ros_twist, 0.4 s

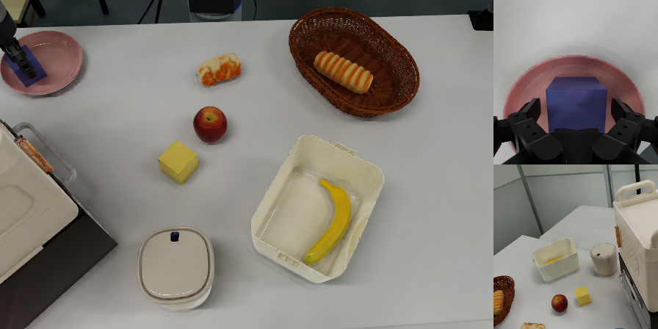R 428 -427 49, 0 0 -100, -75 -66 0, 85. Camera 1063 111 862, -43 1 -90, -2 100 2

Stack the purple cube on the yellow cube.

twist: {linear: {x: -0.001, y: 0.001, z: 0.000}, angular: {x: 0.00, y: 0.00, z: 0.00}}
gripper: {position: 0.085}
